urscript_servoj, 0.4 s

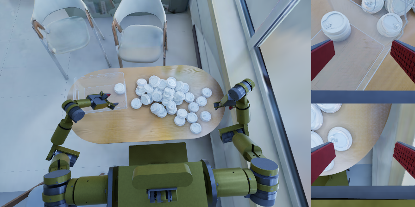R joints -59 84 -107 116 24 -144 -147, 405 -440 140, -2 -1 -100, -4 -100 1, 83. L joints -108 -65 118 -119 -42 83 8, 520 286 116, 37 -47 -80, -77 -63 1, 81. Camera 80 12 1234, 33 -1 -94, -5 -100 -1
servoj([-1.0223, 1.4614, -1.8718, 2.0241, 0.4159, -2.5089, -2.5585]) # right
rq_move(0) # right
servoj([-1.8911, -1.1272, 2.0556, -2.0828, -0.7315, 1.4562, 0.1321]) # left
rq_move(6) # left

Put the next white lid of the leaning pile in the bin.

servoj([-1.0184, 1.4624, -1.8725, 2.0213, 0.4160, -2.5060, -2.5587]) # right
servoj([-1.9648, -1.2469, 2.1196, -2.1433, -0.8035, 1.7066, -0.2726]) # left
rq_move(0) # left
